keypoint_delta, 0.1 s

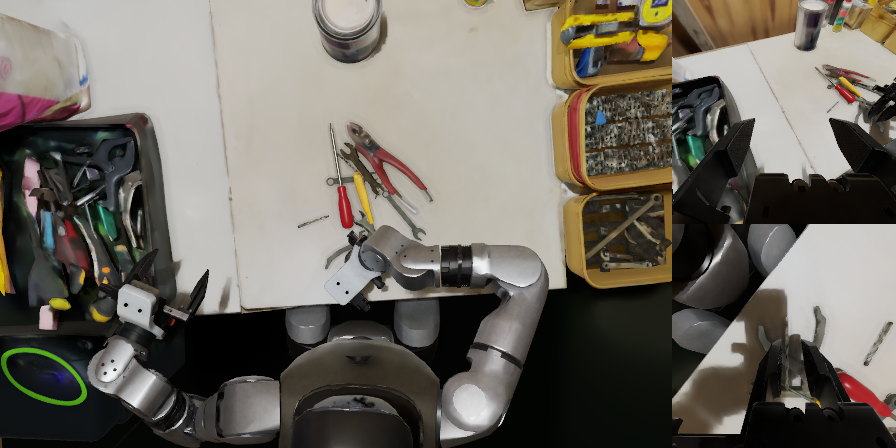R -19 847 -158, -31 90 -31, -71 0 70, 20. L -285 693 -130, 31 59 75, 93 -3 -36, 82. Camera 874, -6 99 -9, 100 6 0

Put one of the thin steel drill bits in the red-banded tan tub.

R499508496498500502504500496 L500500500
